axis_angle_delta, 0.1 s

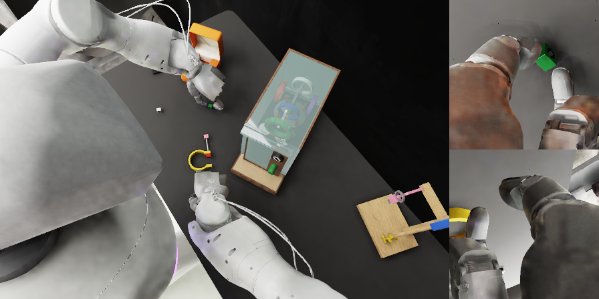R 268 25 56, -12 22 -97, -87 -49 0, 19, tips -46 -78 193, -43 -103 192, -23 -75 100, -5 -78 94, 15 -85 83. L 485 237 17, 4 4 -100, 62 -78 -1, 20, tips -40 82 194, -39 110 193, -17 76 102, 2 79 96, 21 80 84. Camera 180 -208 948, 24 29 -93, 77 -64 0

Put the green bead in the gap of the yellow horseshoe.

right position: 0.0 0.0 0.0; rotation: 0.22 0.69 -0.69 0.1; gripper: 2.1; index: 0.0 0.0 0.0
left position: 0.0 -0.1 -0.7; rotation: -1.00 -0.01 0.04 0.5; gripper: 1.7; thumb: 0.0 0.1 0.0; index: 0.0 0.0 0.0
